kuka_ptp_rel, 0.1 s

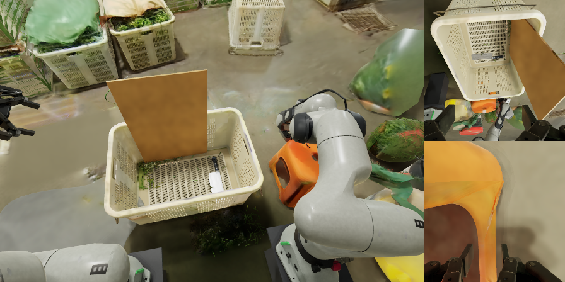R joints -18 89 -10 -61 5 132 -112, 513 -576 64, -32 1 -95, 95 -3 -32, 40. L joints -1 -8 38 -120 -31 92 -45, 421 453 715, 11 -65 -76, 99 2 12, 87. Camera -48 19 1205, 54 -9 -84, -17 -99 0

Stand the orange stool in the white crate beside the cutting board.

R: PTP_REL {A1 -0.09, A2 0.76, A3 0.01, A4 0.83, A5 -0.02, A6 -0.08, A7 0.06}
R: GRIP(40.0)
L: GRIP(87.7)
